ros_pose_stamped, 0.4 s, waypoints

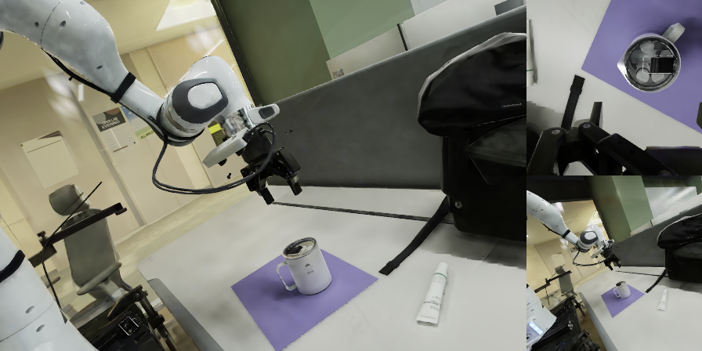R 521 -84 222, 4 -16 -99, -26 95 -17, 88. Camera 161 -682 447, 48 85 -22, 76 -52 -39
pose: {position: {x: 0.5215, y: -0.0835, z: 0.2224}, orientation: {x: -0.134, y: 0.987, z: -0.084, w: 0.011}}
gripper: {position: 0.0884}

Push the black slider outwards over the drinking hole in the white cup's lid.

pose: {position: {x: 0.5199, y: -0.0830, z: 0.2202}, orientation: {x: -0.133, y: 0.987, z: -0.083, w: 0.011}}
